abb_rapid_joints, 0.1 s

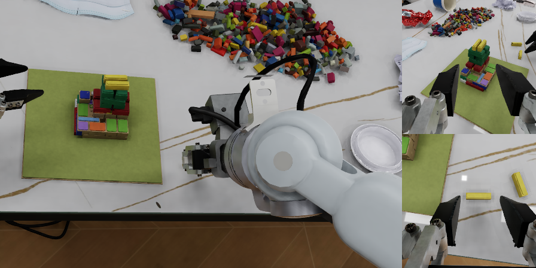R joints 42 16 -78 117 129 -37 48, 520 -298 39, 54 4 -84, 7 -100 0, 44. L joints -28 -44 69 -99 -82 7 12, 575 -59 134, 40 -86 -31, -91 -42 0, 42. Camera -15 -13 854, 55 -28 -78, -16 -96 23
T_ROB_R: MoveAbsJ [42.4,15.8,-78.1,116.7,129.4,-37.1,48.3], vmax, fine, tool0;
T_ROB_R: g_MoveTo 44.2;
T_ROB_L: MoveAbsJ [-28.0,-44.5,69.1,-98.9,-82.5,6.7,11.7], vmax, fine, tool0;
T_ROB_L: g_MoveTo 42.1;

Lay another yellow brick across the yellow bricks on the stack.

T_ROB_R: MoveAbsJ [41.7,16.3,-78.3,116.0,128.4,-36.6,47.4], vmax, fine, tool0;
T_ROB_R: g_MoveTo 44.5;
T_ROB_L: g_MoveTo 43.6;
